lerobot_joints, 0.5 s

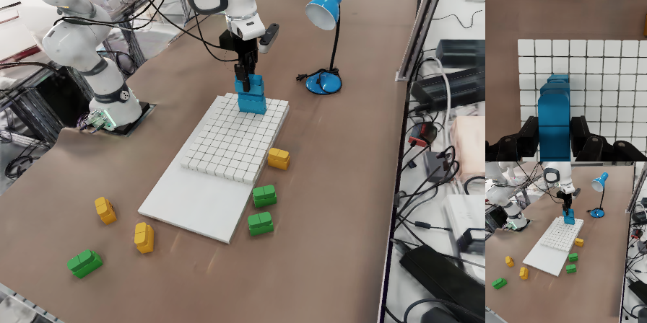R joints 6 4 8 -132 -2 136 16, 504 126 157, -1 -1 -100, 1 -100 1, 31. Camera 857 -626 722, -33 57 -75, 92 37 -12
{"j1.pos": 6.0, "j2.pos": 4.3, "j3.pos": 8.2, "j4.pos": -131.6, "j5.pos": -1.9, "j6.pos": 135.7, "j7.pos": 15.6, "grip.pos": 49}

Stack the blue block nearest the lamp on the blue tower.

{"j1.pos": 6.1, "j2.pos": 5.5, "j3.pos": 8.2, "j4.pos": -131.7, "j5.pos": -2.3, "j6.pos": 137.1, "j7.pos": 16.1, "grip.pos": 0}
